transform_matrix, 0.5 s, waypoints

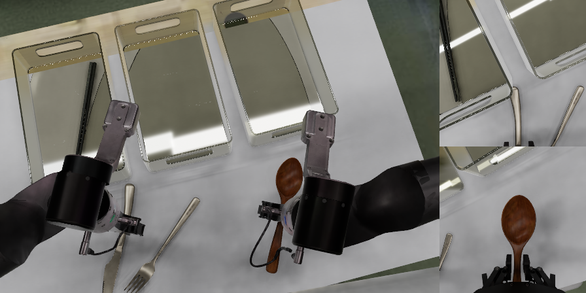R 236 -80 78, 18 2 -98, -42 -90 -10, 16. L 283 183 59, 1 0 -100, -40 -92 0, 29. Camera 125 50 945, 27 -6 -96, -23 -97 0
right matrix: 0.889 -0.423 0.177 0.236 -0.434 -0.901 0.024 -0.080 0.149 -0.098 -0.984 0.078; gripper: 0.016
left matrix: 0.917 -0.399 0.005 0.283 -0.399 -0.917 0.003 0.183 0.004 -0.004 -1.000 0.059; gripper: 0.029

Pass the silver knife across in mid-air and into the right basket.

right matrix: 0.943 -0.285 0.171 0.281 -0.303 -0.949 0.090 -0.060 0.136 -0.137 -0.981 0.110; gripper: 0.000
left matrix: 0.916 -0.401 0.001 0.283 -0.401 -0.916 -0.002 0.182 0.002 0.001 -1.000 0.060; gripper: 0.030
